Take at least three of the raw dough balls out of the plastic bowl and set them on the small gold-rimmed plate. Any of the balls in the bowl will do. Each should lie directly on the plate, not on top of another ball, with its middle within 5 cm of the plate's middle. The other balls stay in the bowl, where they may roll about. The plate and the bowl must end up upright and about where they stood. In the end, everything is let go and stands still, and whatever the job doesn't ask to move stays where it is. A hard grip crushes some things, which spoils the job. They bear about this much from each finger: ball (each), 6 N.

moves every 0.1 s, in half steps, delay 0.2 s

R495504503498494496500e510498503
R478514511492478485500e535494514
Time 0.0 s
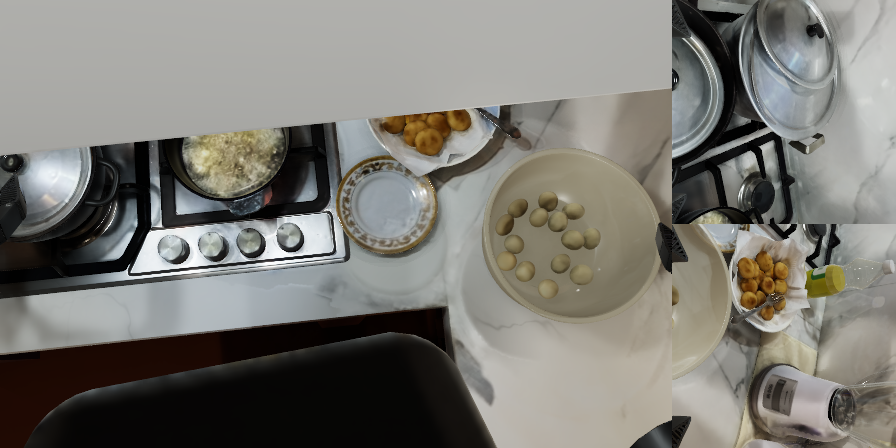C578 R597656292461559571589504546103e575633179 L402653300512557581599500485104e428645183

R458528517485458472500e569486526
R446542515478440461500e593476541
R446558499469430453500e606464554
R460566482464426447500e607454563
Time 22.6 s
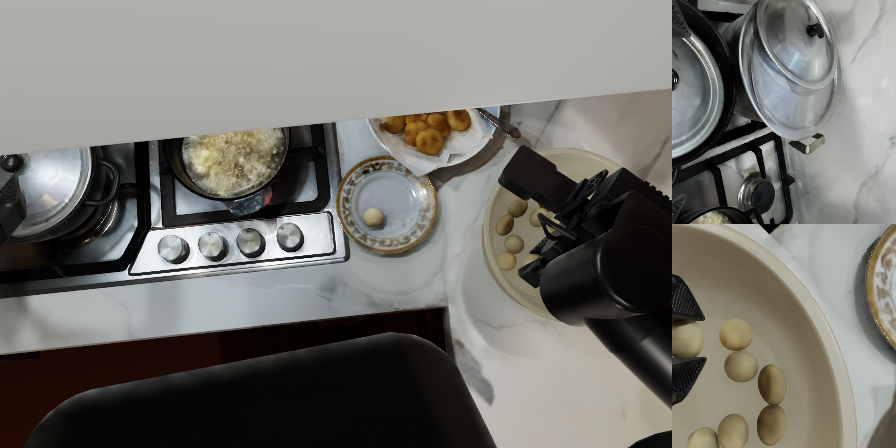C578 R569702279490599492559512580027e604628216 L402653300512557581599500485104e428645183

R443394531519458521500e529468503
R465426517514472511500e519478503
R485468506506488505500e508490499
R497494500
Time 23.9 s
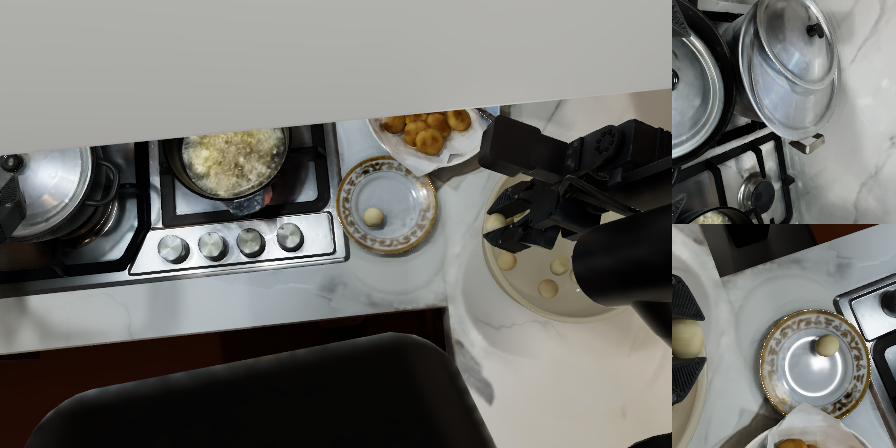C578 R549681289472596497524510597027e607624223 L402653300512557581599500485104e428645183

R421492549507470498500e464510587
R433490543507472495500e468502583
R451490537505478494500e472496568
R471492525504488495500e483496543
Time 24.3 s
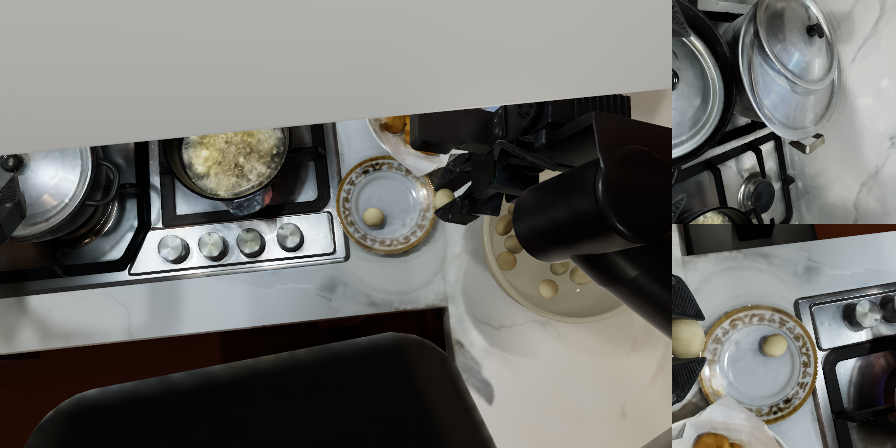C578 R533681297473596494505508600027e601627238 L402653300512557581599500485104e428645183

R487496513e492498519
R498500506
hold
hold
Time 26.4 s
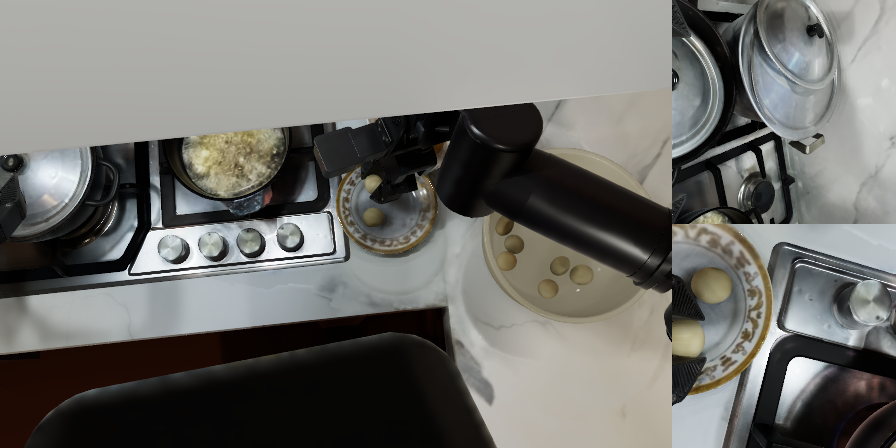C578 R514708310480598493464500593027e588626259 L402653300512557581599500485104e428645183

R500502500
R500506500
R500508500
R500510500
R501510498
R500510497
R500510497
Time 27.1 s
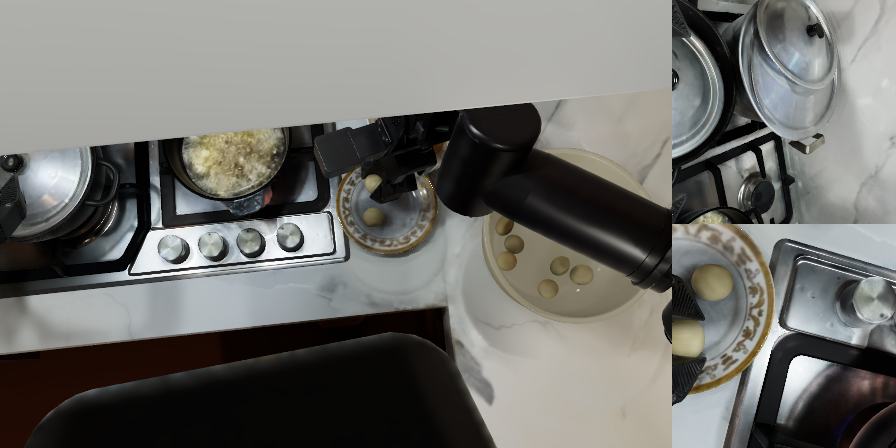C578 R514710310480598493464500593027e588626259 L402653300512557581599500485104e428645183

R500510497
R500510497
R500510497
R500508497
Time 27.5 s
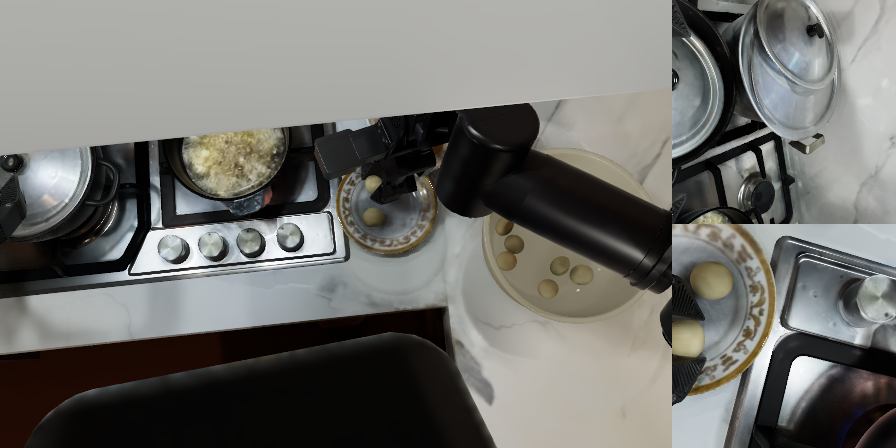C578 R514711310480598493464500593027e588626259 L402653300512557581599500485104e428645183

R500504497
R500502497
R500502497
R500502497
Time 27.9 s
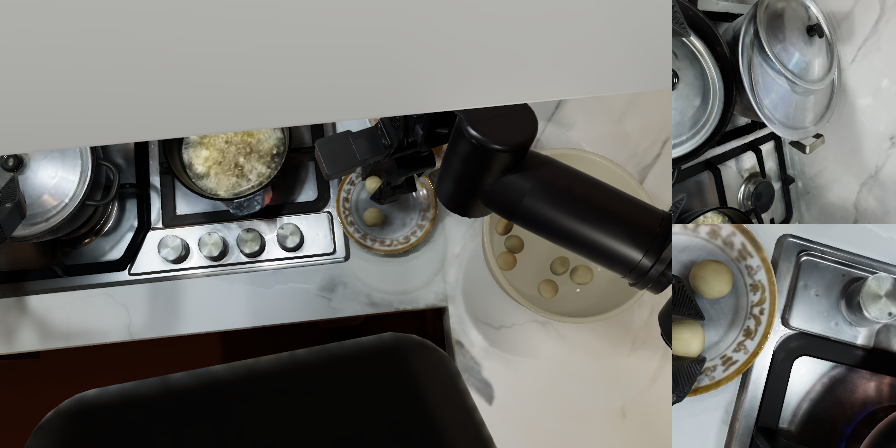C578 R514712310480598493464500593027e587627259 L402653300512557581599500485104e428645183

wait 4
R500502500500500500511
R500502500500500500511
R502490501500500500508
R504478501
R506470505
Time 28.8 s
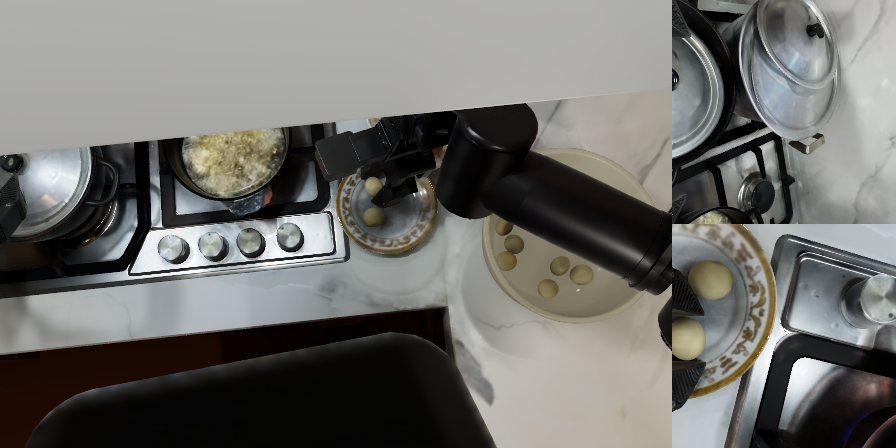C578 R514712310480598492464500593036e588627259 L402653300512557581599500485104e428645183

R506468508
R505472507
R503484505
R502494504
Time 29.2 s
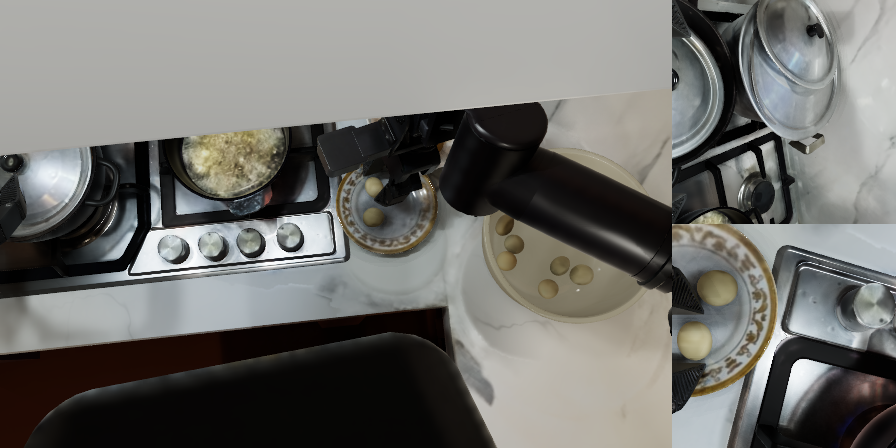C578 R515707310480598492464500593037e589625259 L402653300512557581599500485104e428645183

R500496503
R500496503
hold
hold
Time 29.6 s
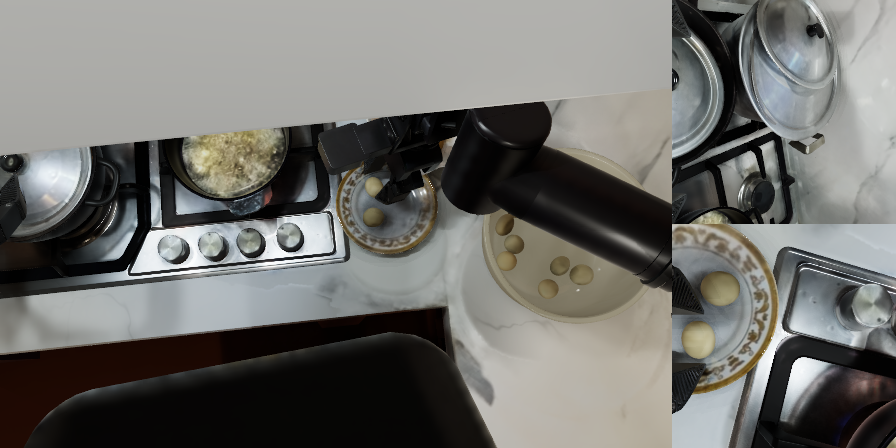C578 R515706310480598492464500593037e590625259 L402653300512557581599500485104e428645183

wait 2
R505496497e505500497
R516480487497504503500e518500484
R533460476496508505500e535498464
R549442466495512506500e551494448
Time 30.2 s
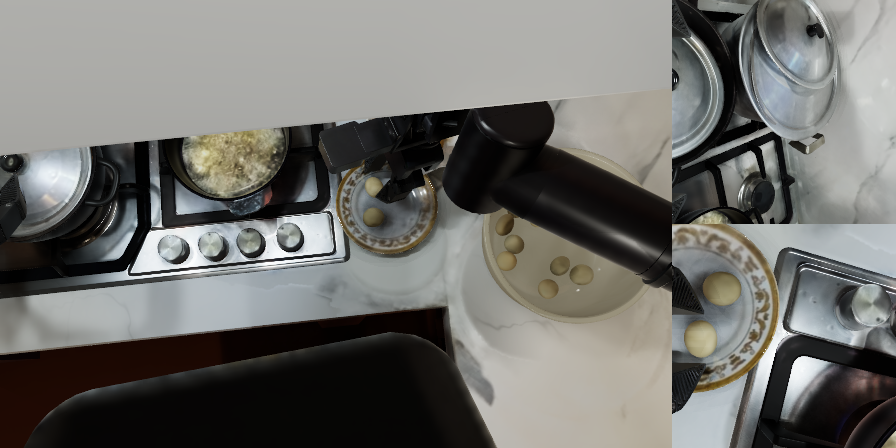C578 R516705310480598492465500594037e591624258 L402653300512557581599500485104e428645183

R564426457496512505500e561486439
R575414453499510502500e565476434
R578408450501508498500e565466434
R573406446502504494500e561458439
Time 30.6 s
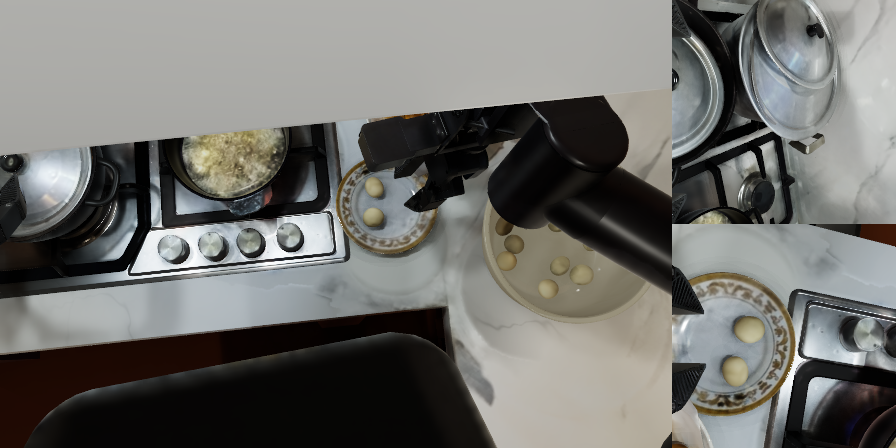C578 R527691303476597491472502596037e601622249 L402653300512557581599500485104e428645183

R564412444505500491500e553454448
R551424448505498491500e543456458
R534442456504496493500e533464470
R520466473e518476481
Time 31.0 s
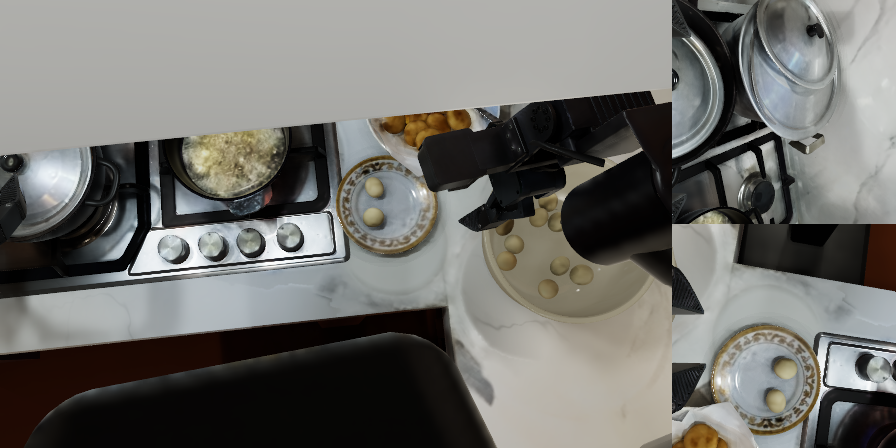C578 R541672292480598494474501597037e612614238 L402653300512557581599500485104e428645183

R507488488e508490491
R502500494
hold
hold
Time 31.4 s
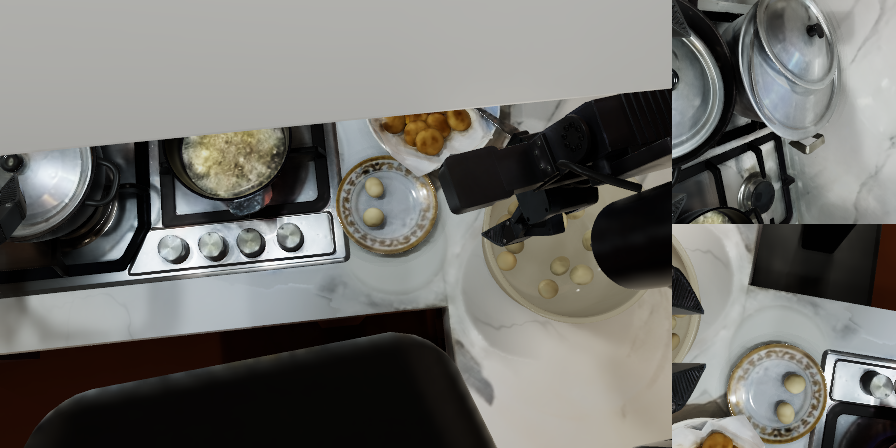C578 R544665288483598495472500596037e616610235 L402653300512557581599500485104e428645183

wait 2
R503508503e500502497
R511522512503500500500e499510486
R526544522e496518471
R543566523503504500500e494522454
R564584520503508500500e496522439
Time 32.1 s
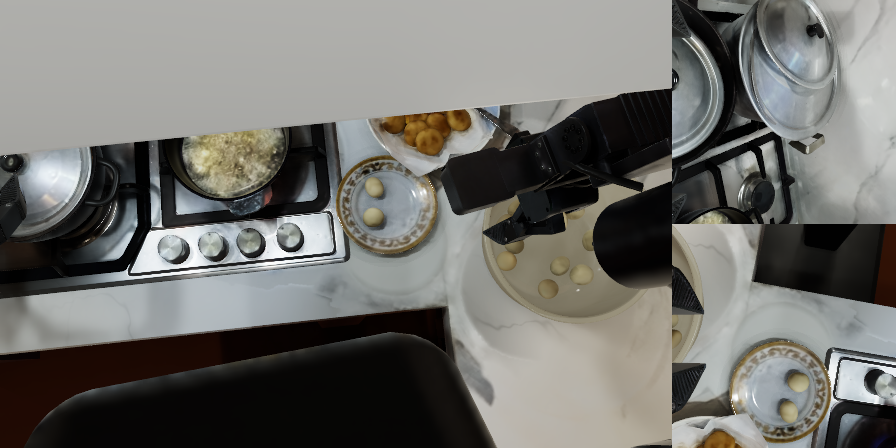C578 R546668290483598496472499596037e616611232 L402653300512557581599500485104e428645183

R584598502500508500500e496518427
R601606482497510497500e494512420
R611606460495510496500e495504418
R613598443494510495500e494496422
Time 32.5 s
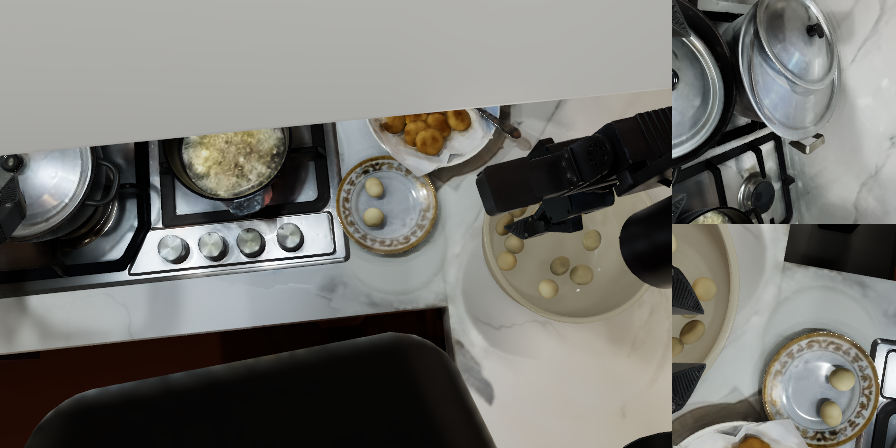C578 R559685294482598500474495597037e615614221 L402653300512557581599500485104e428645183

R606582435492510494500e495492431
R585562438493506496500e495490446
R554538457494504498500e497492466
R525516479e499496486
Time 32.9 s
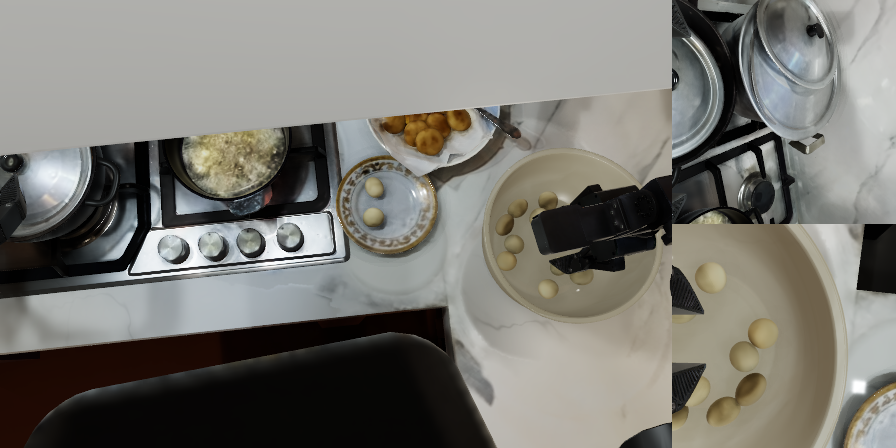C578 R579702284485599499479498598037e614614207 L402653300512557581599500485104e428645183

R507504495
hold
hold
hold
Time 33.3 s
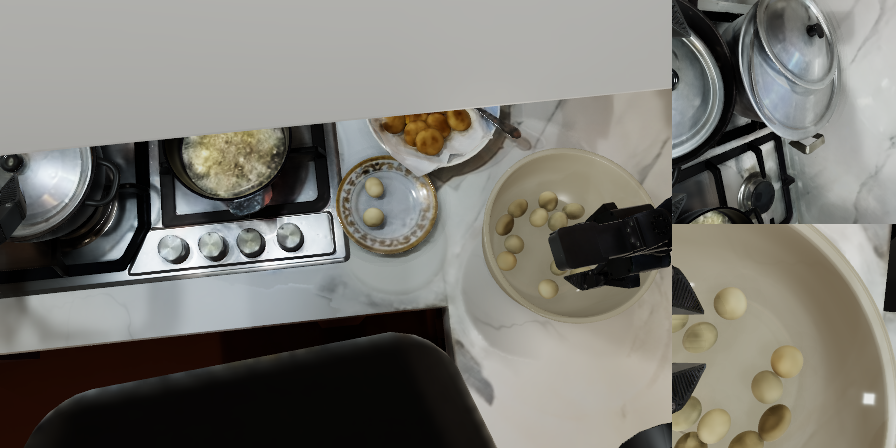C578 R584705280486599497480500598037e614613204 L402653300512557581599500485104e428645183

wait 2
R500506500
R500512500
R498514499
R498510499
R497510500
R497510500
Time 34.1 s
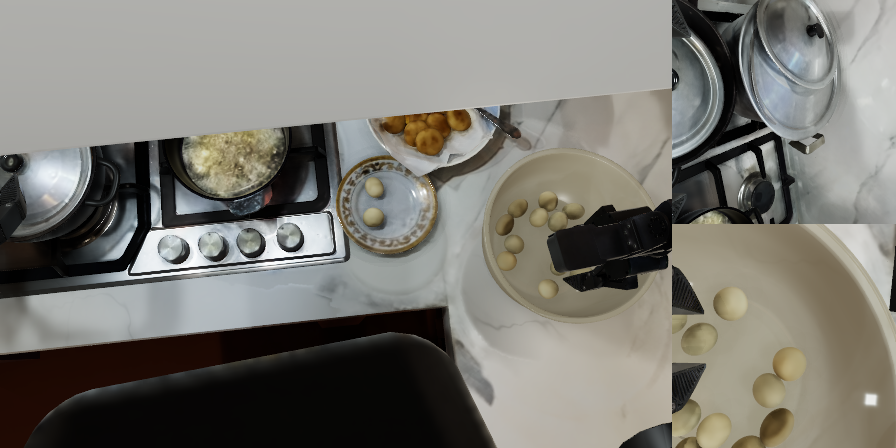C578 R584708280486599497481501598037e613614204 L402653300512557581599500485104e428645183

R497508500
R497508500
R496508502
R497508500
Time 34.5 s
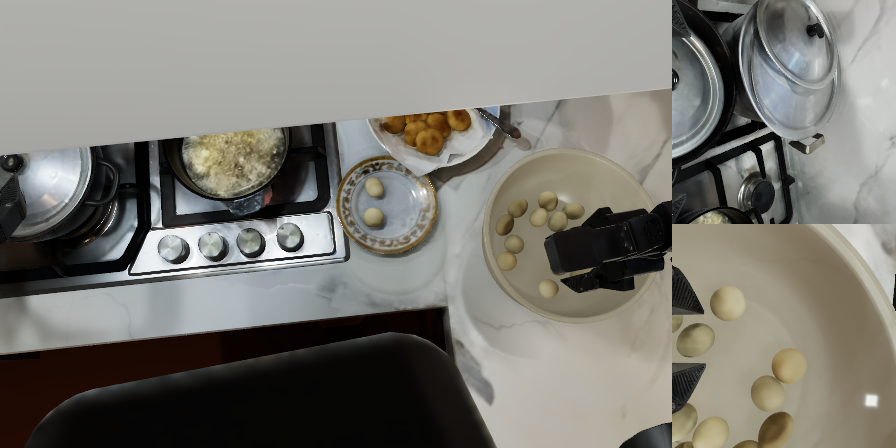C578 R584709280486599497481501598037e613614204 L402653300512557581599500485104e428645183

R499508502
R499508502
R497508500
R497506500
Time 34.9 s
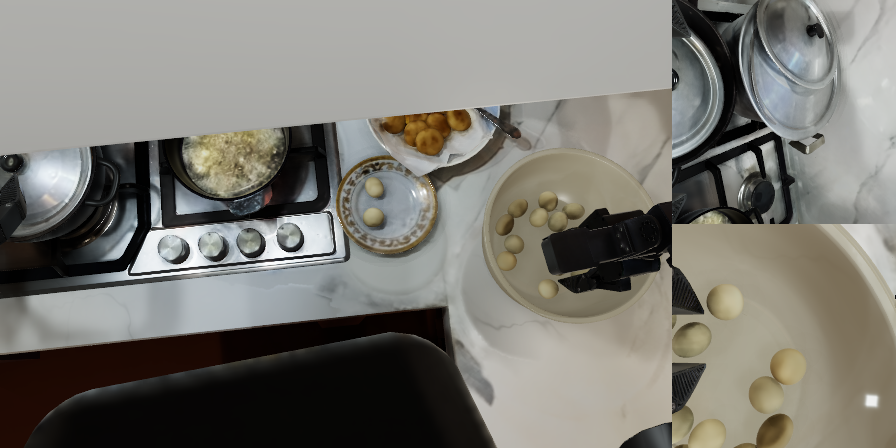C578 R584711280486599497481501598037e613615204 L402653300512557581599500485104e428645183

R497506500
R497508503
R496508502
R497504500
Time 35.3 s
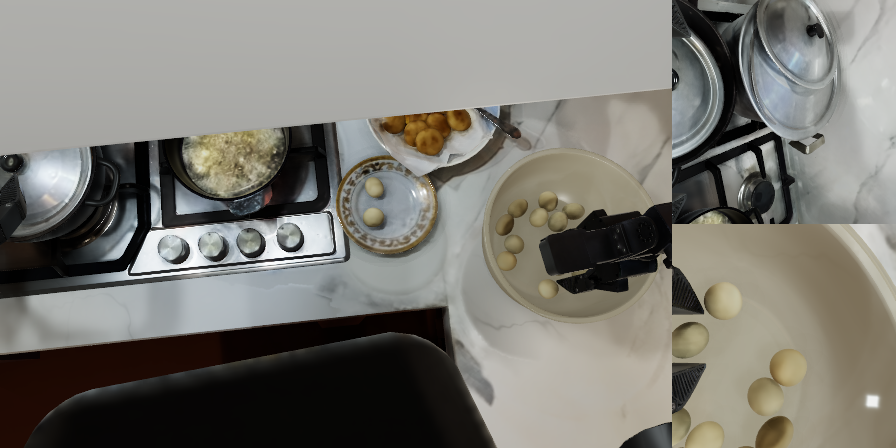C578 R584713280486599497481501598037e613615205 L402653300512557581599500485104e428645183

hold
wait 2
R500500500500500500495
R500500500500500500495
R500500500500500500495
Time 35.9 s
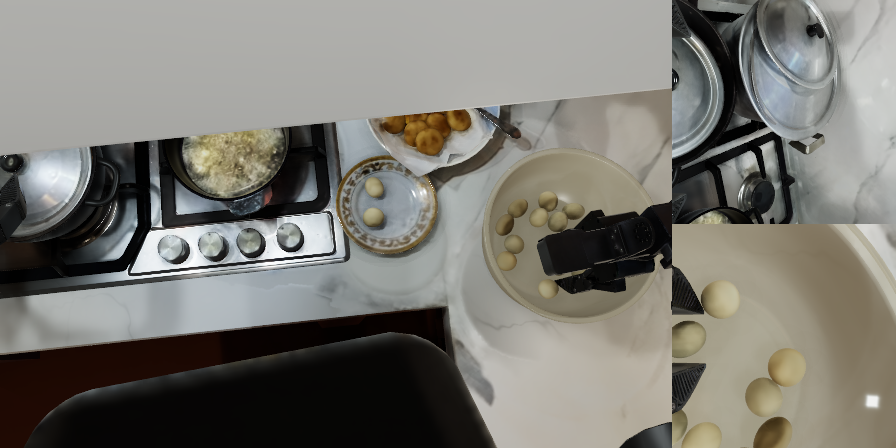C578 R584713280486599497481500598037e612616205 L402653300512557581599500485104e428645183

R500500500500500500495
R500500500500500500495
R500500500500500500495
R500500500500500500495
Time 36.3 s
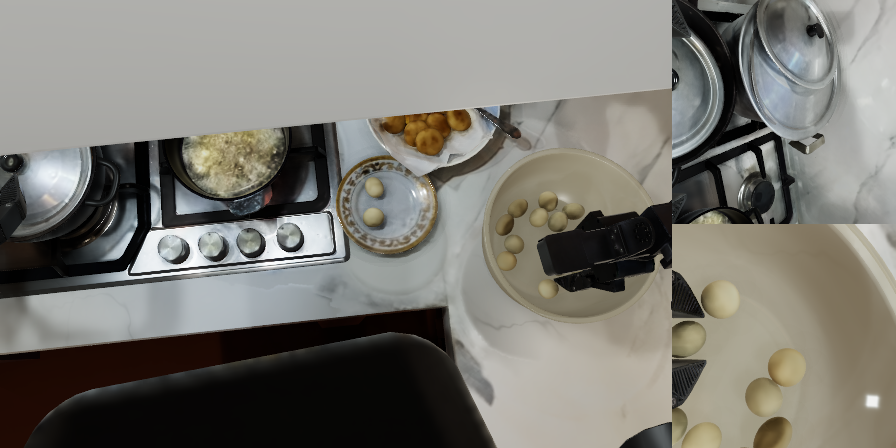C578 R584713280486599497481500598031e612616205 L402653300512557581599500485104e428645183

R500500500500500500495
hold
hold
hold
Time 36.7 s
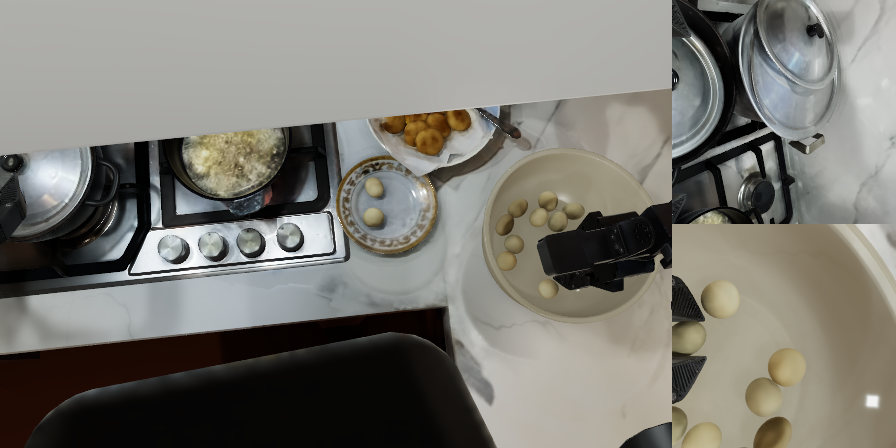C578 R584713280486599497481500598025e612616205 L402653300512557581599500485104e428645183

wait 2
R500488500
R502476501
R502468501
R502468501
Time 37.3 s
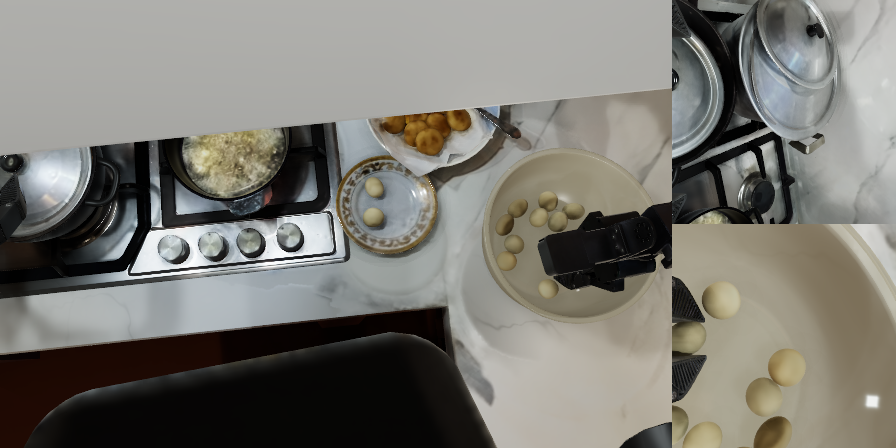C578 R584712280486599497481501598024e613615205 L402653300512557581599500485104e428645183

R503468500
R503470500
R502480501
R500492500
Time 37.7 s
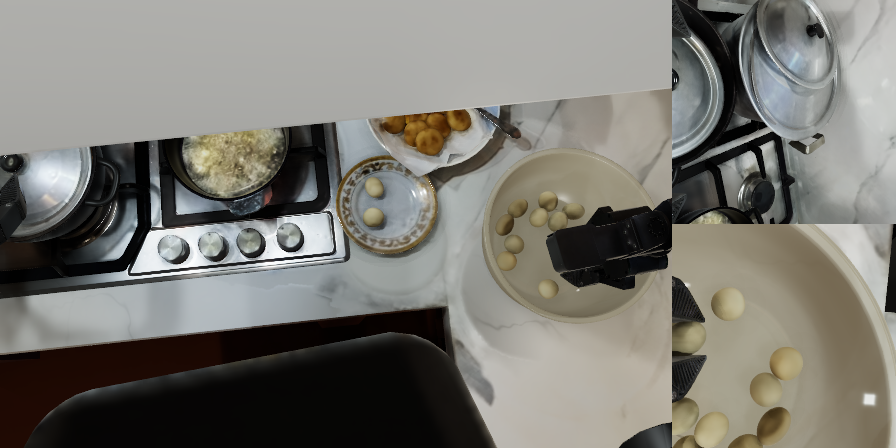C578 R584706280486599497481500598024e613614203 L402653300512557581599500485104e428645183

hold
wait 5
R490492509e501502506
R459472531502498504500e501506524
R417446556505496509500e503510547
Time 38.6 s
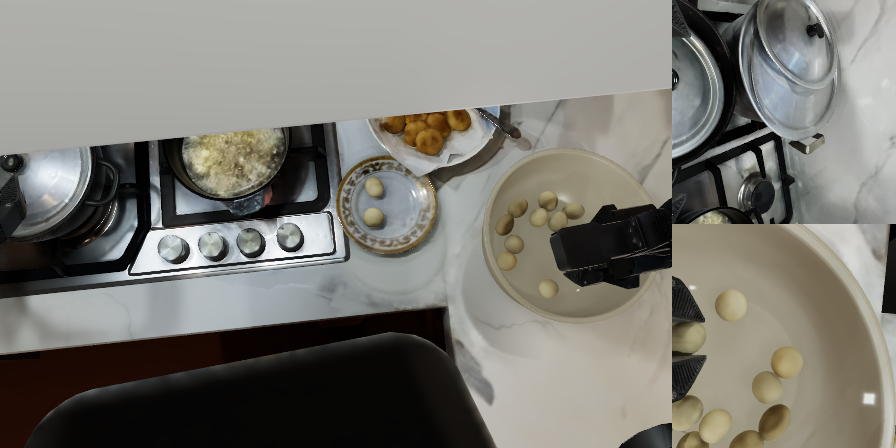C578 R584704280486599497481501598024e614613204 L402653300512557581599500485104e428645183

R391422565507494511500e503512568
R378404560505492509500e503508581
R380394544502490510500e504500586
R394396524499488507500e503492583
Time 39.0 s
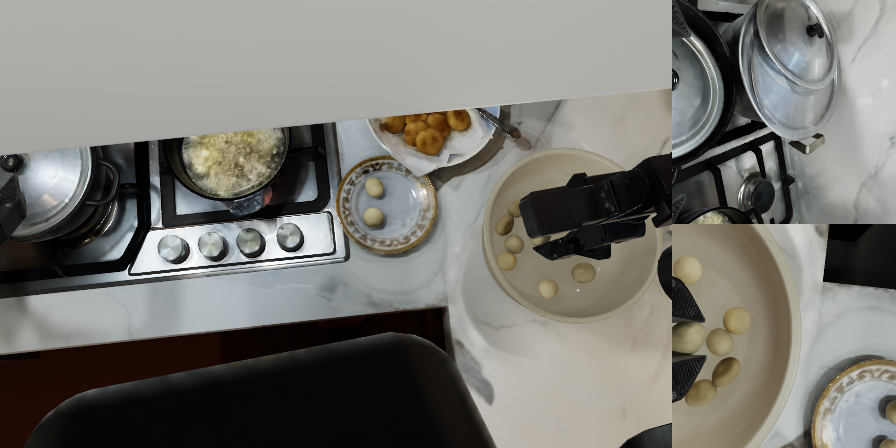C578 R567692289481598497480499598024e614614213 L402653300512557581599500485104e428645183

R418408508499490504500e502486572
R440430497499492502500e502484554
R467458496e502488533
R486482498e501494514
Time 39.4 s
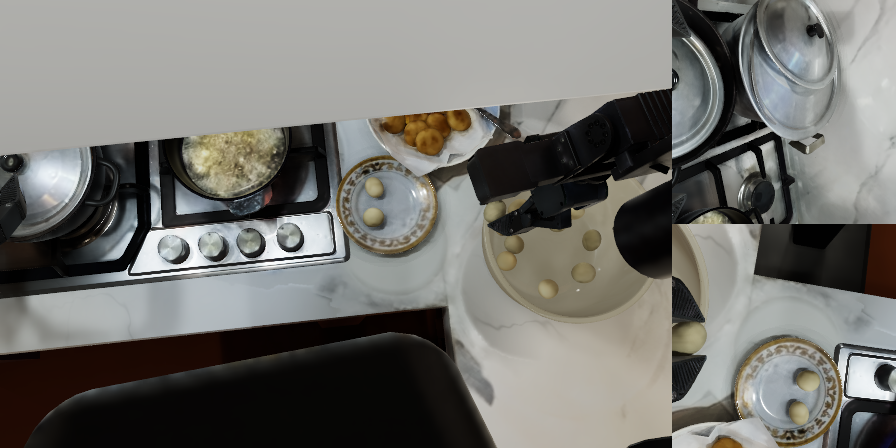C578 R548674291477597493474500597024e615613228 L402653300512557581599500485104e428645183

R497494500
hold
hold
hold
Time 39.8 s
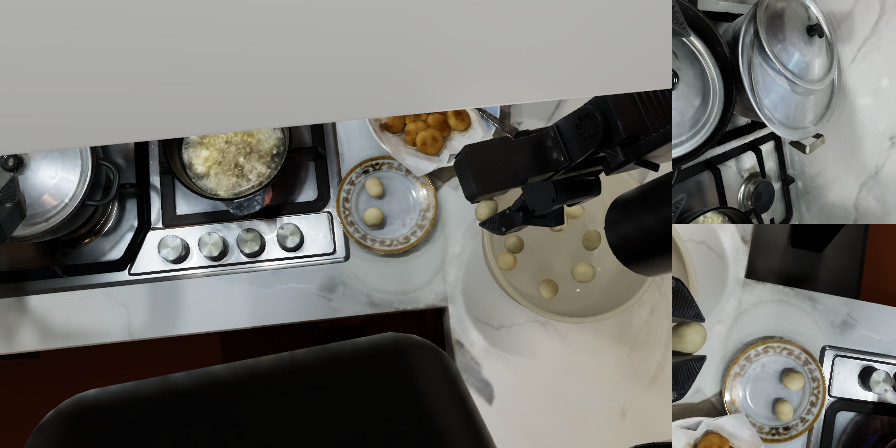C578 R546670291477597493473500596024e615613231 L402653300512557581599500485104e428645183

R494516511e492514501
R480560527500504503500e469544506
R454616537e440578513
R423652530497496500500e413594524
R398654514497486497500e399588533
R394628503499482494500e407568534
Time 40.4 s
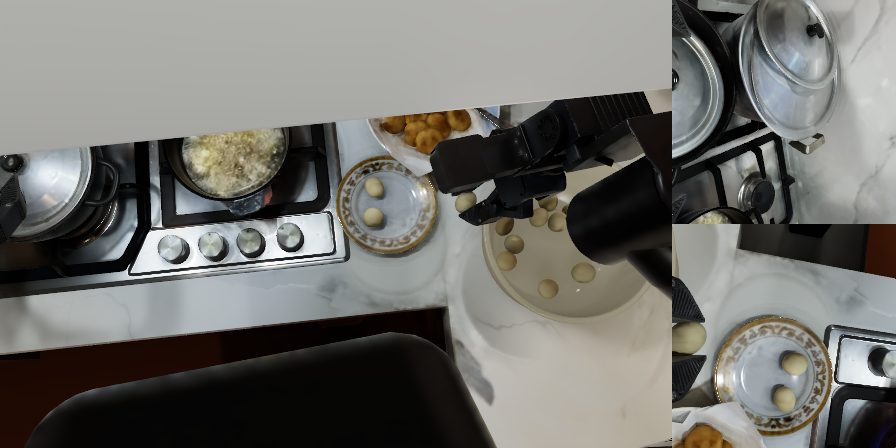C578 R540686297477597495474499597024e607622233 L402653300512557581599500485104e428645183

R422580497501484496500e434540526
R463532498501492498500e473516511
R493506502
hold
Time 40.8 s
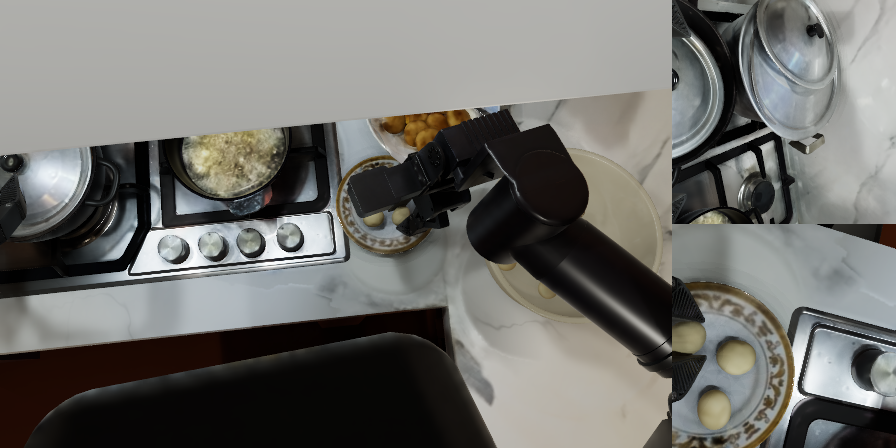C578 R523708297480598492464500593024e592634238 L402653300512557581599500485104e428645183

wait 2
R499504502
R499506502
R500510500
R500510500
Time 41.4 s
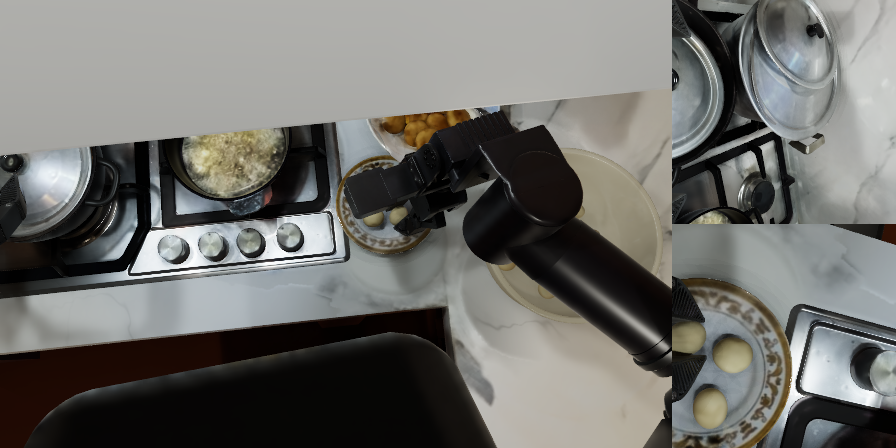C578 R523708298480598493464500593024e591635239 L402653300512557581599500485104e428645183

R500510500
R500510500
R498508499
R498508499
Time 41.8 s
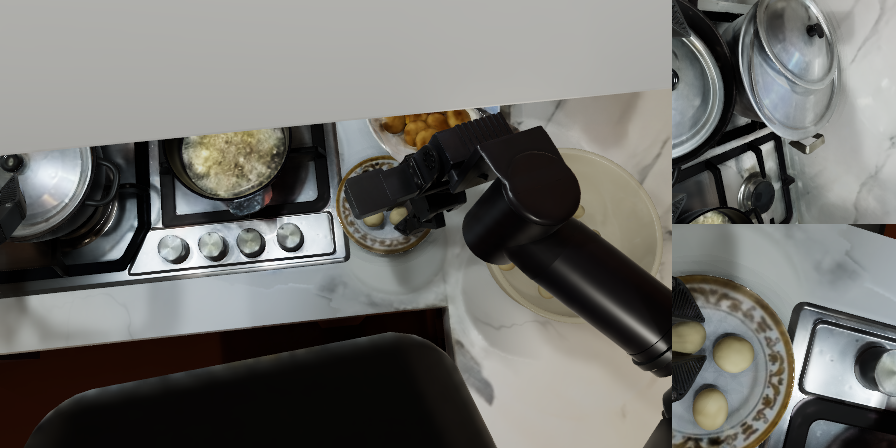C578 R523710298481598493464500593024e591635239 L402653300512557581599500485104e428645183

R498510499
R498510499
R498506499e502496507
Re505496507
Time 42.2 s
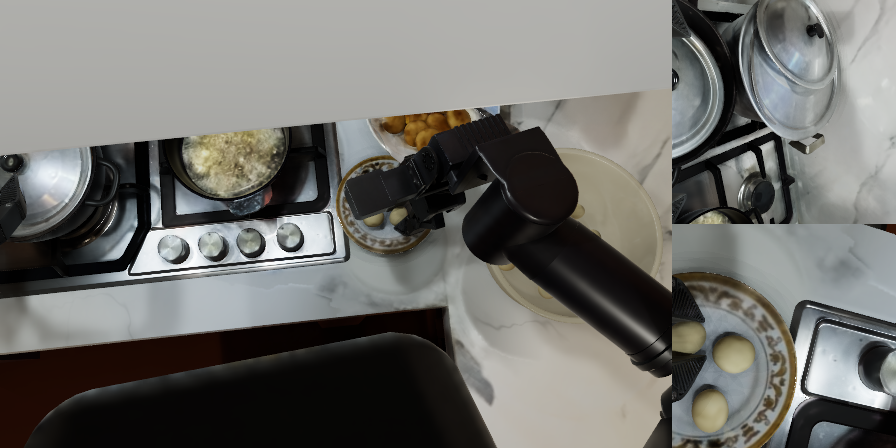C578 R523712298481598493464500593024e591635239 L402653300512557581599500485104e428645183

hold
hold
hold
R500502500499500502513
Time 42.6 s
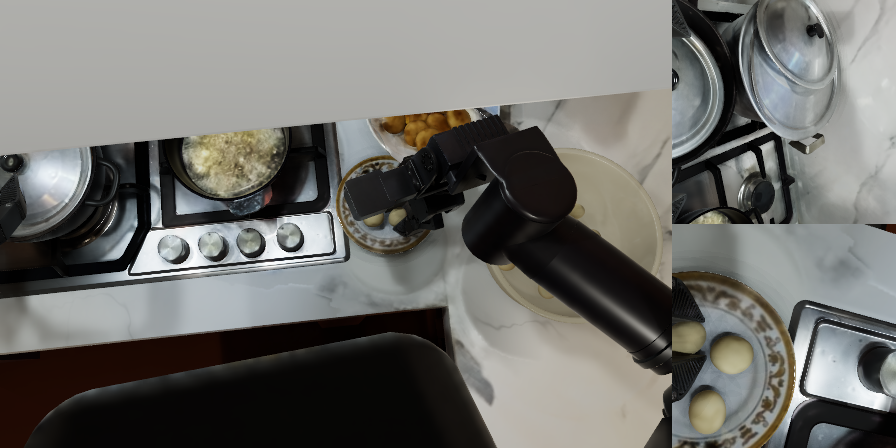C578 R523712298480598493464500593024e591635239 L402653300512557581599500485104e428645183

R500502500499500502513
R504490501500500500510
R506478502
R505470504
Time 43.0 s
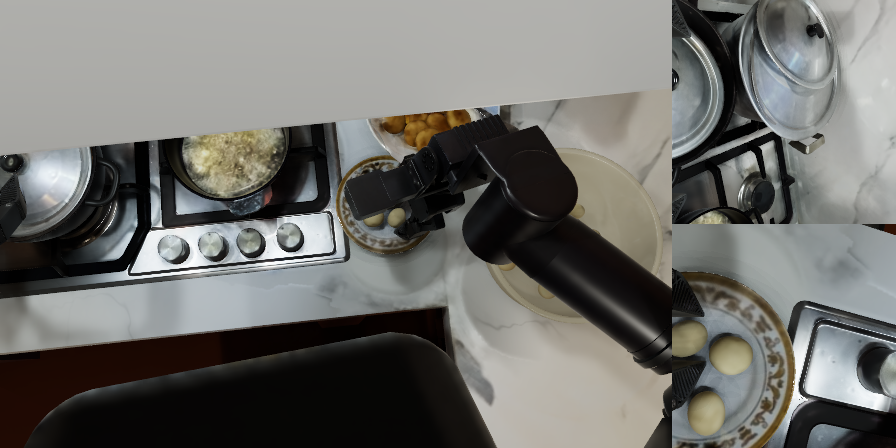C578 R523712298480598492464500593035e591634239 L402653300512557581599500485104e428645183

R505470504
R503476503
R502488501
R500496500
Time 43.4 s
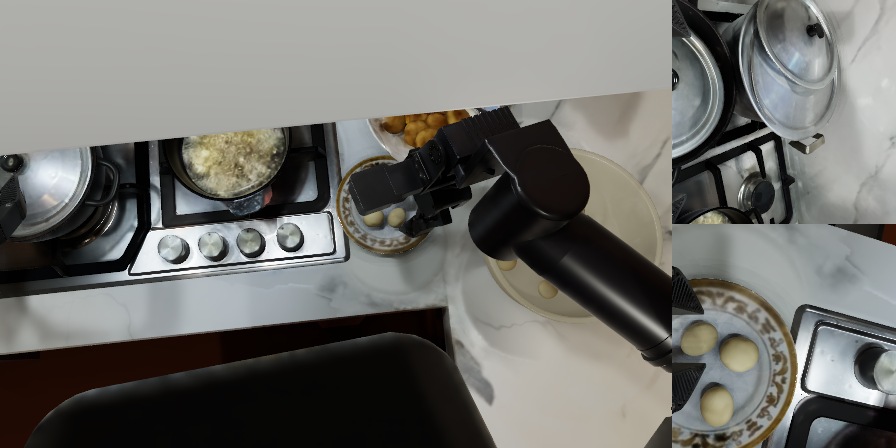C578 R524707298480598492464500593037e593633240 L402653300512557581599500485104e428645183

hold
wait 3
R500462518e506488521
R506382546e525456560
R511322561e539426584
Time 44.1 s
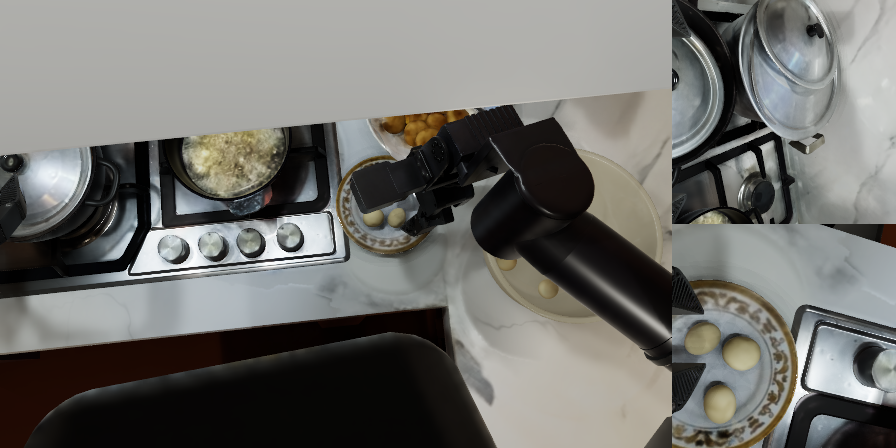C578 R524705298480598491464501593037e594631241 L402653300512557581599500485104e428645183

R513346550507500498500e535430568
R508426525507498498500e517464530
R501484506
hold
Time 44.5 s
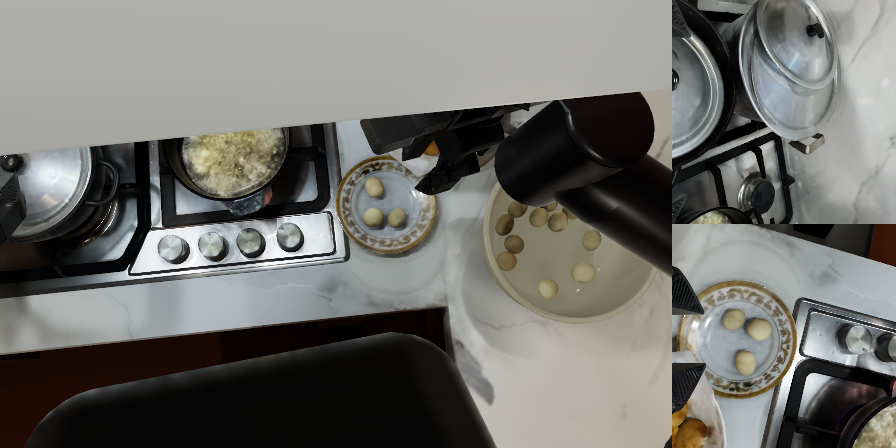C578 R527678306480598492465501593037e599622253 L402653300512557581599500485104e428645183

hold
hold
hold
hold
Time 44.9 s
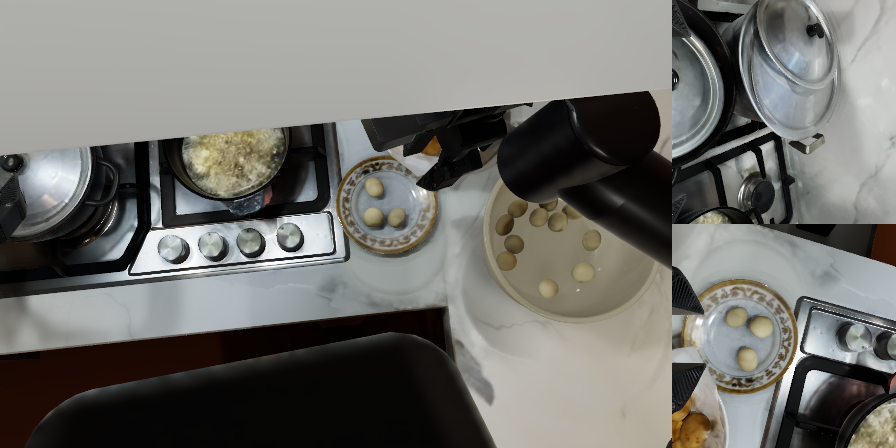C578 R527677307481598492464500593037e600621253 L402653300512557581599500485104e428645183

hold
hold
hold
hold
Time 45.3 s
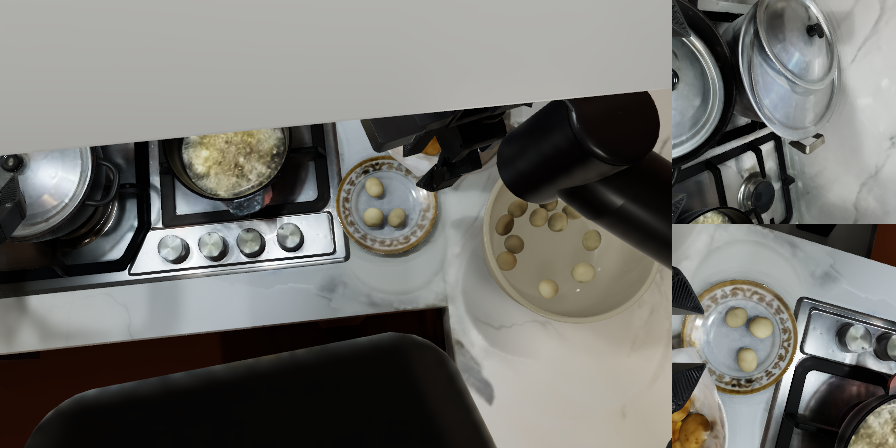C578 R527677307481598492464500593037e600621253 L402653300512557581599500485104e428645183

hold
hold
hold
hold
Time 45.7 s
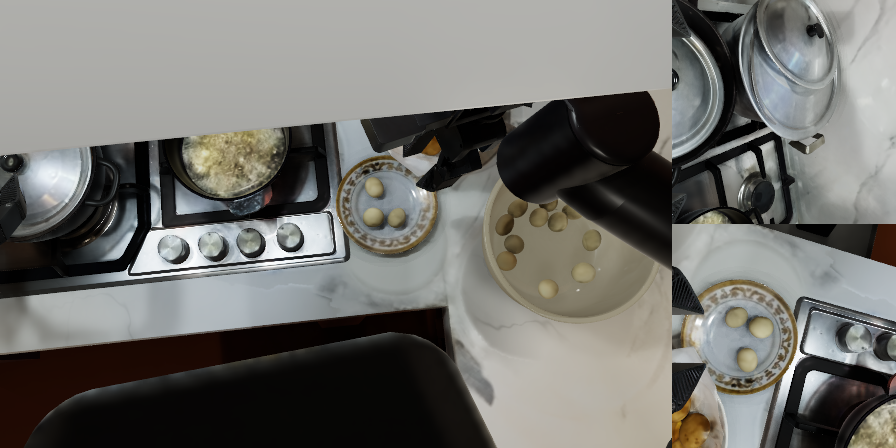C578 R527677307481598492464500593037e600621253 L402653300512557581599500485104e428645183

done
